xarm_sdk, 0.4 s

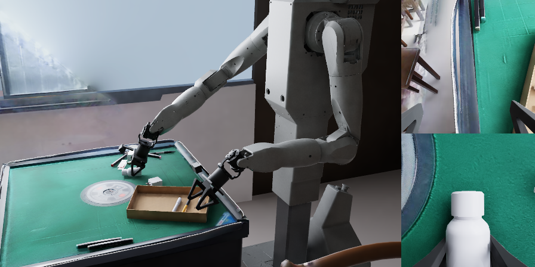R 696 -282 21, 40 -11 -91, -27 -96 0, 39. L 594 267 127, 78 4 -62, -4 -99 -12, 89. Base. Camera 1057 1550 882, -33 -88 -34, -94 35 0
right.set_servo_cartesian([696.3, -282.2, 21.2, 180.0, -24.7, -15.8])
right.set_gripper_position(370)
left.set_servo_cartesian([593.6, 266.8, 127.2, -169.2, -50.8, -10.9])
left.set_gripper_position(842)
base.move(0.0, 0.0, 0.0)

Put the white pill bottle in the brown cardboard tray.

right.set_servo_cartesian([695.1, -274.7, 31.4, 180.0, -24.7, -15.3])
right.set_gripper_position(258)
left.set_servo_cartesian([593.6, 266.6, 127.4, -169.2, -50.9, -10.9])
left.set_gripper_position(837)
